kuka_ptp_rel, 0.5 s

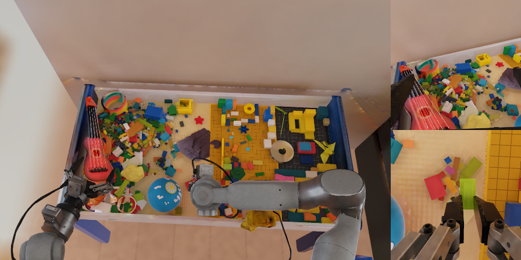R joints 16 68 -77 105 140 1 71, 436 19 55, 33 2 -94, 6 -100 0, 15. L joints 98 -62 -70 -133 -38 33 26, 423 332 300, 92 -25 -30, -27 -96 0, 100. Camera 68 43 1283, 44 1 -90, 5 -100 2

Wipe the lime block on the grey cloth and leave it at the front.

R: PTP_REL {A1 0.75, A2 0.80, A3 -3.21, A4 5.03, A5 2.27, A6 6.65, A7 1.64}
R: GRIP(0.0)
